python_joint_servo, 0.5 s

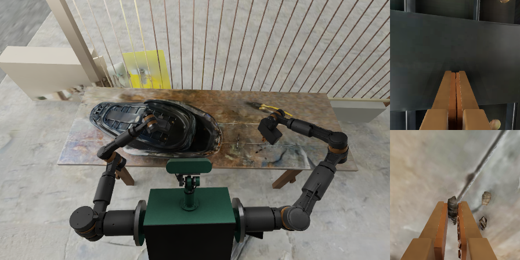R joints 39 48 143 83 103 -62 -82, 503 -478 42, 0 0 -100, -88 -47 0, 6. L joints -19 90 -32 -78 -55 105 -47, 562 167 111, 33 -11 -94, -30 -95 0, 0. Camera -139 6 1196, 53 -4 -85, -3 -100 2
right.servo_j([0.679, 0.841, 2.501, 1.456, 1.790, -1.074, -1.436])
right.gripper.move(0.006)
left.servo_j([-0.323, 1.568, -0.559, -1.360, -0.956, 1.831, -0.813])
left.gripper.move(0.000)

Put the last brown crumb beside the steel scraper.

right.servo_j([0.660, 0.836, 2.496, 1.463, 1.774, -1.048, -1.431])
right.gripper.move(0.000)
